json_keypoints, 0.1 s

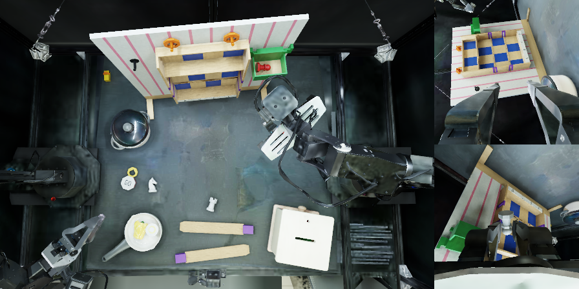R 147 -130 285, 55 36 -75, -67 73 -15, 14. L -104 286 198, 62 -77 -13, -6 12 -99, 30. Camera 15 -2 855, 11 -1 -99, 0 -100 1
{"right": {"points": [80.4, -173.1, 375.6, 158.3, -142.6, 287.9, 135.4, -117.9, 282.8]}, "left": {"points": [-178.3, 378.7, 214.5, -105.1, 289.3, 173.5, -102.1, 283.1, 223.3]}}

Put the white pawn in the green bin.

{"right": {"points": [120.1, -177.9, 399.8, 204.5, -145.8, 320.2, 193.9, -129.0, 318.3]}, "left": {"points": [-178.4, 378.7, 214.6, -105.3, 289.2, 173.8, -102.3, 283.0, 223.1]}}
